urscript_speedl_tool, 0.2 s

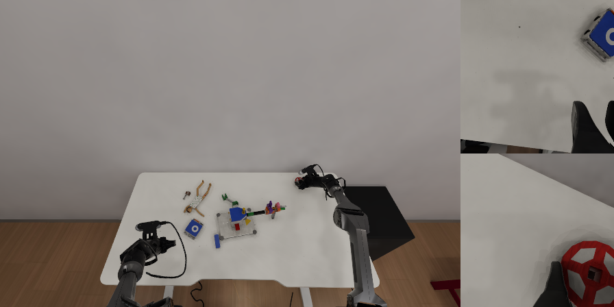R 390 1000 675, -33 77 55, 86 1 51, 52. L -281 833 274, 1 91 41, 99 -7 14, 20. Camera 1019, -1 75 67, 100 2 0

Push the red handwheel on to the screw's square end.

speedl(in_tool([0.026, -0.053, -0.096, 0.22, -0.07, 0.48]), a=5) # right
rq_move(227) # right
speedl(in_tool([0.000, 0.000, 0.000, 0.00, 0.00, 0.00]), a=5) # left
rq_move(205) # left
